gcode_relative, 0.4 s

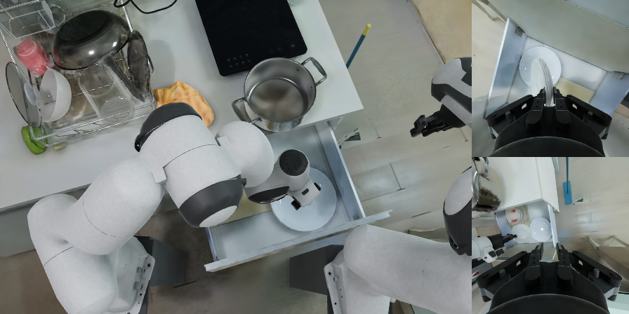R 366 -477 154, -5 25 -97, 17 -95 -25, 30. L 247 -153 -100, 1 -10 -100, -66 74 -8, 14. Camera -25 7 1126, 29 1 -96, 4 -100 0

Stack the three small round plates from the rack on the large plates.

T1 G91 G1 X0.0 Y0.0 Z0.0 A0.0 B0.0 C0.0 S30.4
T2 G91 G1 X3.6 Y-32.5 Z-85.3 A-4.1 B-5.1 C-8.7 S0.2
